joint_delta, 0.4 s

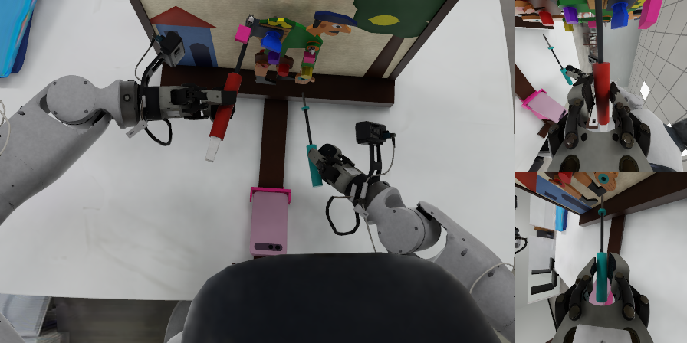R joints -77 -39 43 -111 2 16 5, 390 -85 143, 64 60 -48, 11 -69 -71, 20. L joints 24 -41 -7 -77 -68 -24 -54, 445 82 309, 8 -99 -8, -3 -8 100, 26. Camera 193 31 1072, 17 0 -99, 1 -100 0

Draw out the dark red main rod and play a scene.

R515492501519502493512480 L500500500500500500500474
